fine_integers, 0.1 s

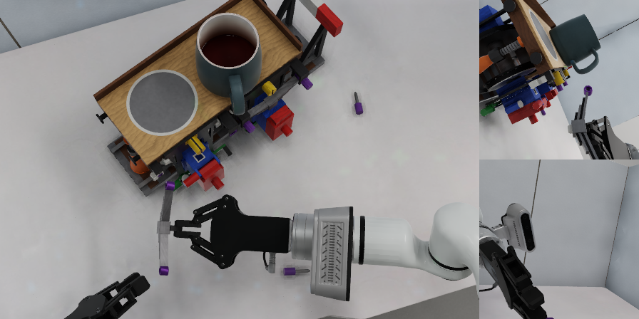R 328 36 152, 37 92 -15, 92 -34 20, 7. L 278 107 155, 36 -91 -18, -36 -32 88, 20. Camera 166 10 922, 28 -9 -96, -29 -96 0
32806,3621,15195,-15350,-12819,-15199,656,27753,10736,15527,17917,-811,6142,2005

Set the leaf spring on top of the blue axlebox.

32804,3629,15199,-15354,-12804,-15205,0,28203,10949,11330,18885,-4075,8816,1976
